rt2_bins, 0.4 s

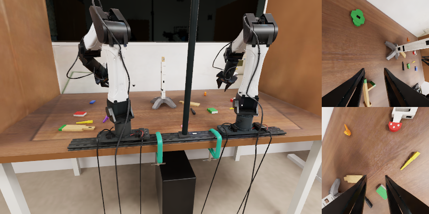R 353 -316 118, 43 -1 -90, -68 -67 -31, 40. L 326 317 169, 54 -47 -70, -2 -84 54, 42. Camera -597 174 378, 93 -11 -36, -12 -99 0

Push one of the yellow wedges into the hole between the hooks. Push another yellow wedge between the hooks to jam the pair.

0 115 93 124 135 164 85 155 111 152 118 130 160 173 149
